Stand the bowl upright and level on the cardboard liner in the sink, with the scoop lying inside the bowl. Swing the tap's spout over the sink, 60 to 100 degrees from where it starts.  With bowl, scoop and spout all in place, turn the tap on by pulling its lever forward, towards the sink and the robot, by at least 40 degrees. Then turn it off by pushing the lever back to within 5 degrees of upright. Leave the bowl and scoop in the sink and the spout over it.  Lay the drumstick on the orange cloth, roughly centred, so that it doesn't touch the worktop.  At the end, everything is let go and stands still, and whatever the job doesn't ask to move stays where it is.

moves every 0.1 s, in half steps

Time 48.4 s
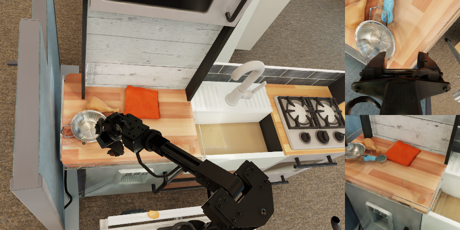C558 R505667318480597512563522426050

R493502498504512501488
R490504493506524500488
R481504491511526501494
R476504488513526501500
R477506486512528499500
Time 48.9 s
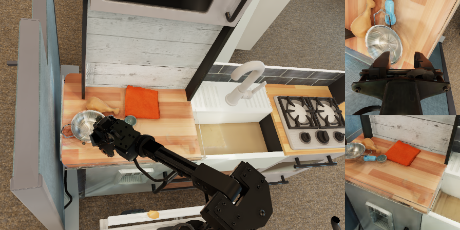C558 R502666319482595526541531414039

R477510486510528499500
R475510486510526499500
R475510486512528499500
R477510486512528497500
R473508487512528499500
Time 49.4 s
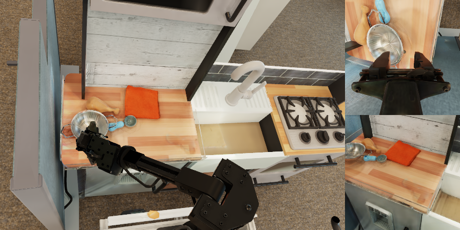C558 R497669317490591539512540409039

R478508490512530497500
R483510492512528497500
R488514501508518498500
R493518504503506495500
R496518507
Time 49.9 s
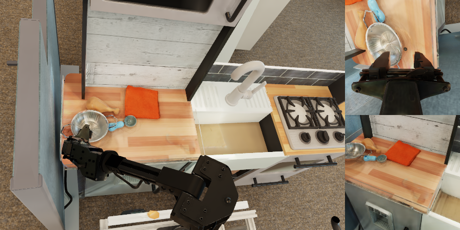C558 R494672318497589545497545411039

R498510507501502498500
R500508508
R501508510
R503510512
R503510512
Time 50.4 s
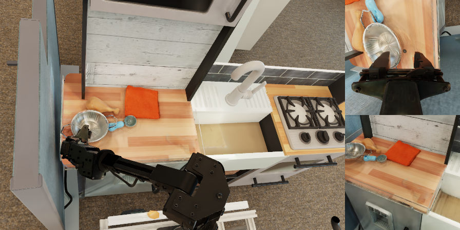C558 R494674319499589546498545411039

R503506510
R502502506
R501498504
R501498504
R501498504
R502498506
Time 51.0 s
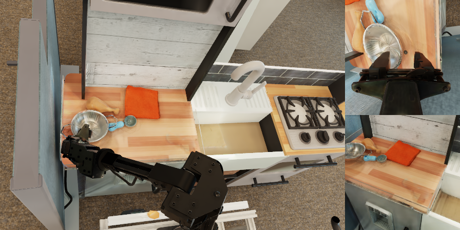C558 R494675319499589546497546411039

hold
hold
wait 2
R501506504
R502516508
R503524512
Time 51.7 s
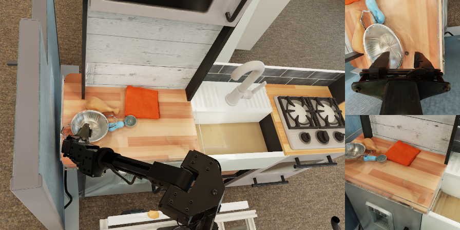C558 R494676321500589546497546411039

R504526513
R501524512
R501522510
R500514506500502500462
R501506502502500499462
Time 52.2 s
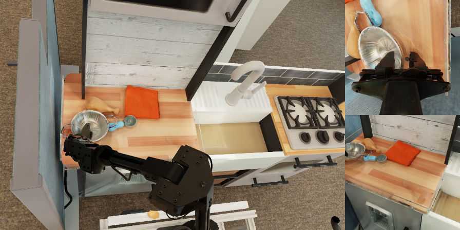C558 R495681323500588547496547412015

R500502500500500500477
R499500498500498500495
R499500498500498500495
R499500498500500500495
R500486500
R499474498
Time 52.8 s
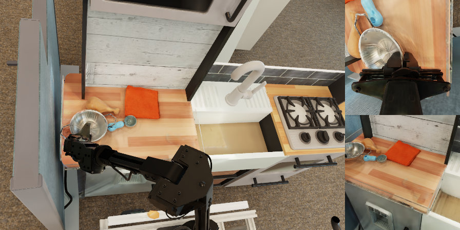C558 R495681323500588547497547412006

R500446500
R502422499
R495422504
R492440502504500505495
R498468501
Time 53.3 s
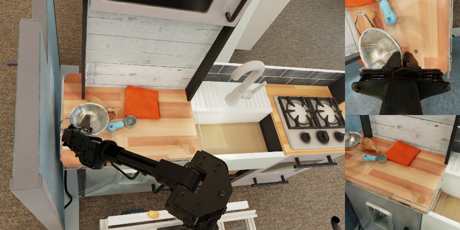C558 R495670323501589546498546411006

R500482500
R499488498
R500490500
R499490498
R499490498
R500492500
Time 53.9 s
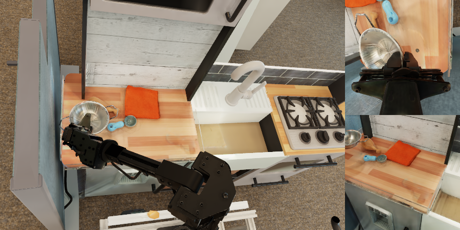C558 R495668323500589547498547412006

R500496500
hold
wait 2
R511500503500504500495
R524500505500508500495
R551500510500512500495
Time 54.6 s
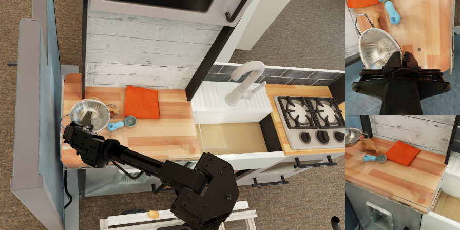C558 R496667324500588547495547412006

R573502514500516500495
R571504515499516498495
R570502517500516500495
R573504516500518500495
R582504518500520500495
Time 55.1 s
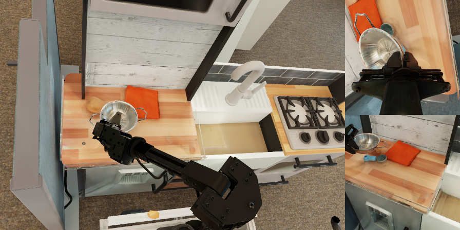C558 R514667327508589545483546413006

R554504514500512500495
R556502513502512499495
R568506512500514500495
R579504515500518500495
R556504513500514500495
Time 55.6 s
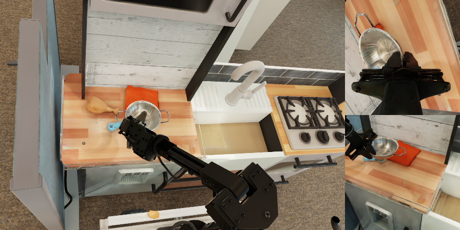C558 R528667330513589544471546416006

R557504511500514500495
R568506512500514500495
R581504514499518498495
R557504509499512498495
R557504509500512500495
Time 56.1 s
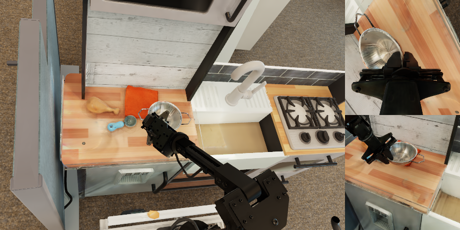C558 R542667333518589542462546420006

R568506512500514500495
R582504512500520500495
R558506506500514500495
R556506507500514500495
R567506510500514500495
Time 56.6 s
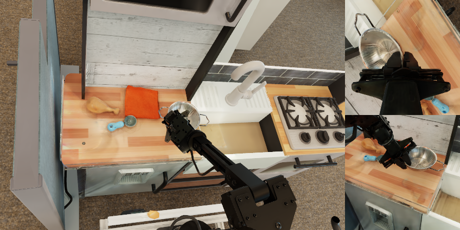C558 R556667336523589541453546425006

R580506510499518498495
R557506504498514499495
R556506505498514501495
R565508510498516501495
R580510510498520501495
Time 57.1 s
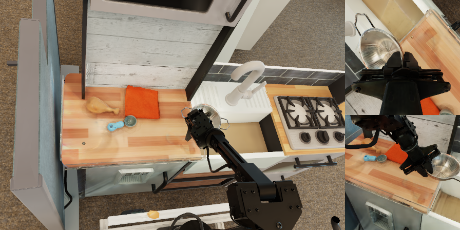C558 R572666338529588537445547431006

R555506509501514502495
R555508509501514502495
R564510513500516500495
R579510513498520501495
R554510507498512501495
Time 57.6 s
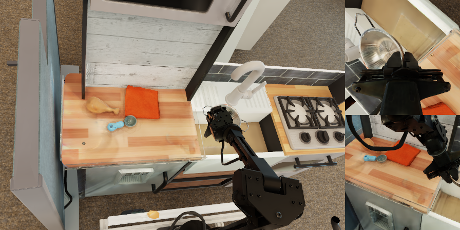C558 R587666340533588534437547438006

R555510509501514502495
R564512513501516502495
R579514513498520501495
R556516505498514501495
R542536502498512501495
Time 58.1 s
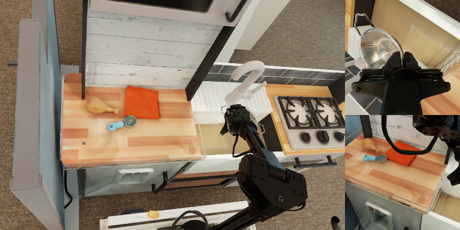C558 R600667343536588531430548447006

R543558504498510501495
R541558505498508501495
R525568499497506503495
R512576499
R503572497
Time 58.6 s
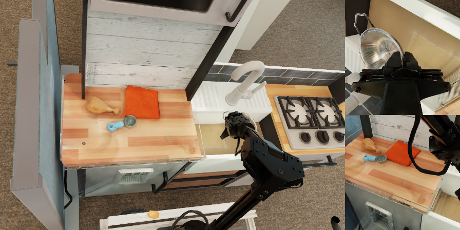C558 R607680345538588530428548451006

R500576494494498502495
R500582492
R497580490494498502495
R495570491495498504495
R498558492495498504495
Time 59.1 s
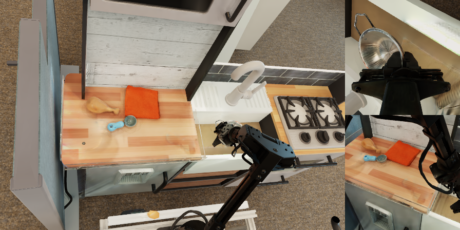C558 R607695344538588529428548450006

R496548493
R498542494
R499536496
R497532497
R498526494
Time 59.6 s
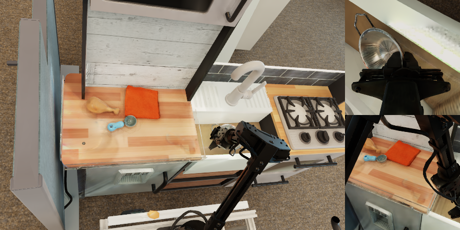C558 R607702344538588528428548450006

R498526494
R497526497
R496526495
R498524492
R498518494497500503525
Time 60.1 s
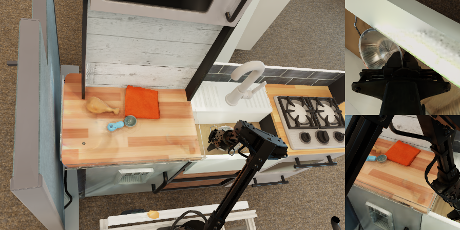C558 R607705344538588528428548450009

R498512494499500502525
R496512495499500502517
R498512492
R497512490
R498510492
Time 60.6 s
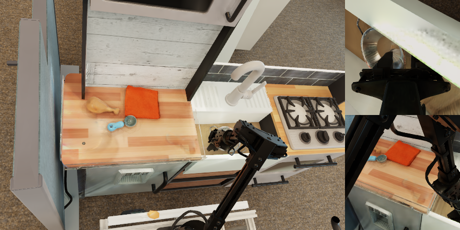C558 R607706345538588529428548450029

R499506496
R497504497
hold
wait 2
R495488497
R493476496
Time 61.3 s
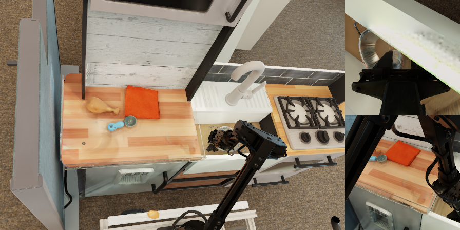C558 R607707344537589527427546449029

R491454498
R490438495
R494410502
R497390505
R500386506506514500500
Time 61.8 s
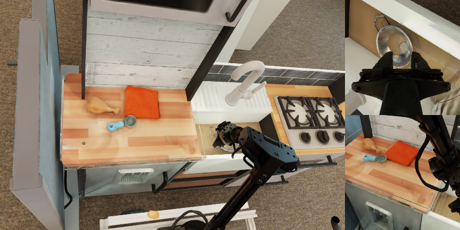C558 R606690342536590526425544451029

R501390504506526507500
R493402504507530509500
R486406508509534508500
R466424506507534509513
R447444505507534510513
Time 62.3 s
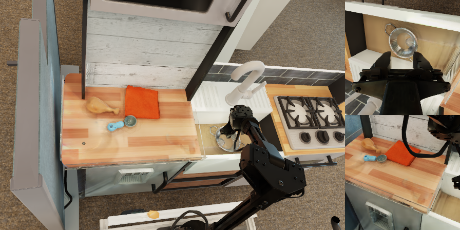C558 R602671340535592516410538477038

R430466503505530511507
R422480504505528509500
R434488502504518505500
R434490502504516507500
R424492497503524510500
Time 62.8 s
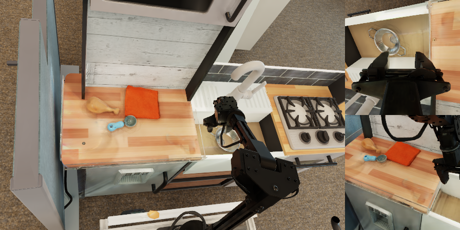C558 R587669339531595511405531503042

R432494497502518508500
R430494497502516508500
R424494495501524510500
R432492497502518508500
R431494499502518508500
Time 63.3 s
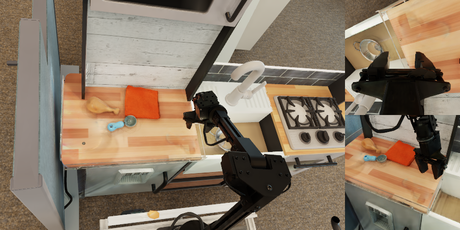C558 R571670338525596507406523524042

R424494497503524510500
R432496497502518508500
R430496495500518508500
R425498492500524508500
R432496497502518508500
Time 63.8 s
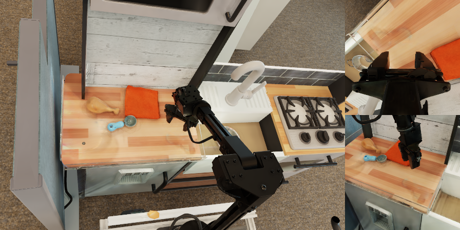C558 R555669337519598506412514546042

R429502493500518508500
R425502492498524509500
R431500491498518507500
R431500493500518508500
R424500491501524510500
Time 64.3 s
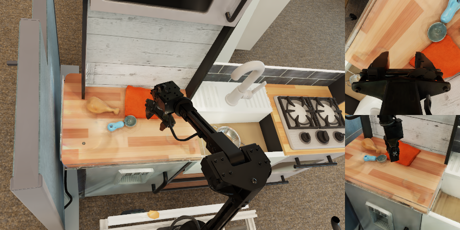C558 R539669336511599504424506565042

R433500492500518508500
R431502491500516506500
R426502490500522508500
R432502488498516507500
R443504489500514506500
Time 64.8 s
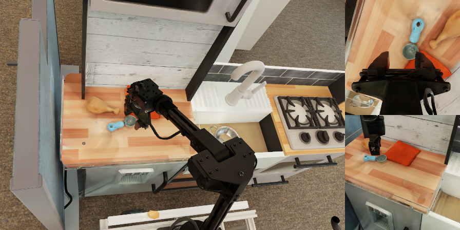C558 R523670334504600503439500579042

R452508493500514506500
R460510493499512504500
R465508493499510504500
R470506496499508504500
R476502496
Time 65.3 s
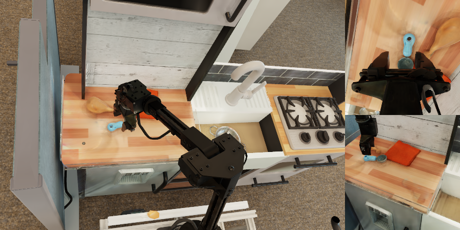C558 R516672333502600501448500585042

R485508498
R489512497
R487514498
R489512497
R491510496
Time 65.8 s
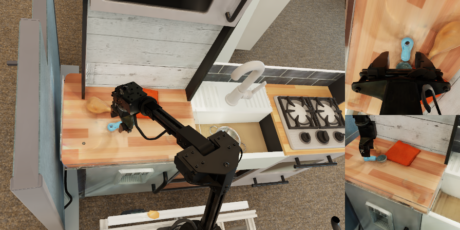C558 R515675333502600502447499585042

R491504496
R493500496
R493500496
R493500498
R493500498
R495500497
hold
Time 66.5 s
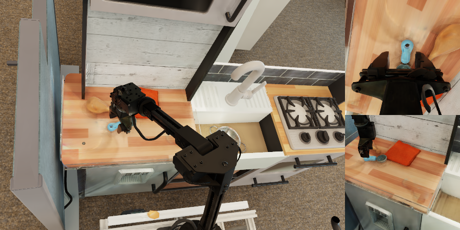C558 R514676333501600501447499585042

hold
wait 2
R506508505501508502500
R513518511501516502500
R519532509500516500500
R521544507499512498500
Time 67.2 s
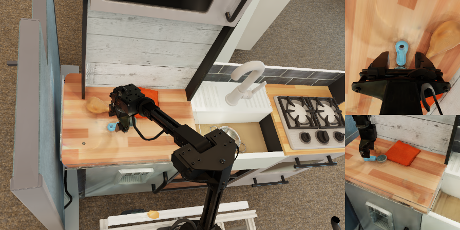C558 R513679335499600505454495588042

R518542503497508497500
R514540498495504497500
R512522499498502499466
R512510497498502499466
R510504497499502498480
